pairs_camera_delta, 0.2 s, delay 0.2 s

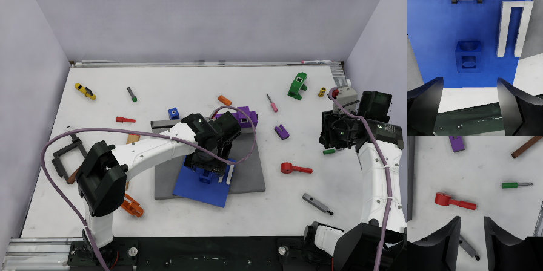R 358 6 876, -13 -14 98, 98 -17 11, 30. L 8 104 925, 7 29 95, 96 24 -15, 68. Camera 954, 0 -52 -86

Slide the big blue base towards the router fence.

R: rotation rx=-0.1 ry=+0.0 rz=+0.0 grip=+1 | L: position x=+0 y=+5 z=+14 rotation rx=+0.3 ry=-0.3 rz=-0.3 grip=-12
